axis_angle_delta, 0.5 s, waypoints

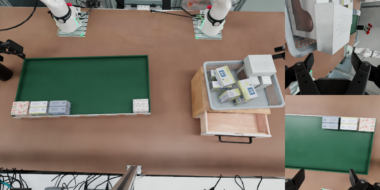R 534 -483 470, -7 4 -100, 10 -99 -5, 88. L 419 673 356, 0 -86 -51, 4 -51 86, 78. Camera 880 48 1071, -32 -1 -95, -2 100 0

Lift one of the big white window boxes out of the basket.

left position: 0.4 -0.2 -0.6; rotation: -0.32 -0.92 0.23 2.0; gripper: 7.8
